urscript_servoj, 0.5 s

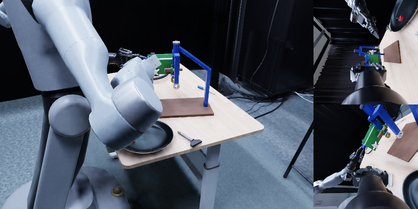R joints -35 32 -40 127 101 -17 7, 256 84 176, 16 88 -44, 37 -46 -80, 0. L joints 105 -38 -22 -119 59 -2 -32, 349 161 214, 85 -53 1, -1 -3 -100, 19. Camera -24 -905 628, 33 81 -49, 93 -38 -1
servoj([-0.6041, 0.5610, -0.6914, 2.2085, 1.7582, -0.3043, 0.1159]) # right
rq_move(255) # right
servoj([1.8347, -0.6665, -0.3824, -2.0788, 1.0339, -0.0415, -0.5506]) # left
rq_move(206) # left

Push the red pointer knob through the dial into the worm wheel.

servoj([-0.5563, 0.5276, -0.6959, 2.2075, 1.6962, -0.4065, 0.0903]) # right
rq_move(192) # right
rq_move(197) # left
